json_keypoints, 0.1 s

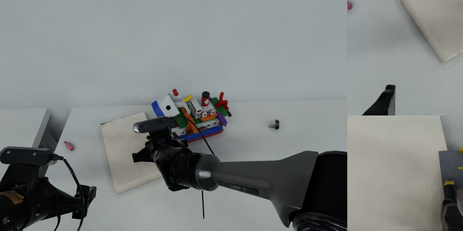R 404 97 77, 72 25 -64, 32 -95 -2, 20. L 225 259 173, 60 -9 -79, -14 -99 0, 97. Camera 37 36 585, 68 1 -73, -1 -100 -3
{"right": {"points": [317.0, 66.4, 154.3, 397.2, 115.6, 77.3, 409.8, 78.2, 76.7]}, "left": {"points": [152.8, 269.8, 268.7, 217.1, 201.4, 173.8, 233.2, 317.2, 173.2]}}

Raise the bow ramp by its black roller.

{"right": {"points": [316.3, 70.2, 153.8, 397.2, 118.6, 77.0, 409.8, 81.4, 76.9]}, "left": {"points": [152.8, 269.8, 268.5, 217.0, 200.9, 173.6, 233.2, 317.7, 173.1]}}
